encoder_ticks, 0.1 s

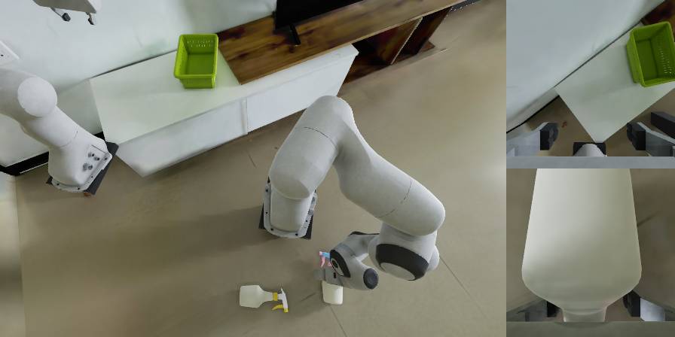R joints -110 100 -6 -91 26 180 81, -215 -661 37, -2 22 -97, -13 97 22, 70. L joints 0 -39 -1 -159 -1 120 44, 330 378 750, 0 0 -100, 1 -100 0, 78. Camera -269 -311 1217, 40 9 -91, 20 -98 0
792,3191,1984,1012,2349,4095,2966,70,2046,1609,2036,242,2040,3419,2549,78

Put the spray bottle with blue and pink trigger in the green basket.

784,3191,1994,1008,2312,4116,3007,70,2046,1609,2036,242,2040,3419,2549,78
